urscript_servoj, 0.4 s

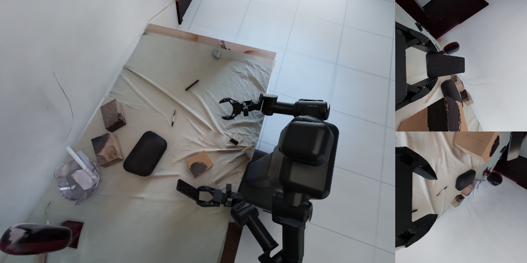R joints 28 -26 -5 -122 18 -1 19, 431 -231 234, 89 40 -23, 45 -64 63, 94. L joints 32 50 -18 -125 5 8 54, 389 313 237, 98 21 -1, 17 -83 -53, 69. Camera 386 303 1449, 10 -28 -96, -94 -33 0
servoj([0.4953, -0.4619, -0.0860, -2.1249, 0.3056, -0.0190, 0.3268]) # right
rq_move(0) # right
servoj([0.5650, 0.8684, -0.3078, -2.1893, 0.0951, 0.1367, 0.9360]) # left
rq_move(68) # left

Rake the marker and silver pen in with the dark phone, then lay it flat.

servoj([0.3081, -0.5648, 0.0223, -2.0170, 0.4884, -0.2258, 0.2584]) # right
servoj([0.3035, 1.0449, -0.4071, -2.2006, -0.1614, 0.2011, 0.6801]) # left
rq_move(177) # left
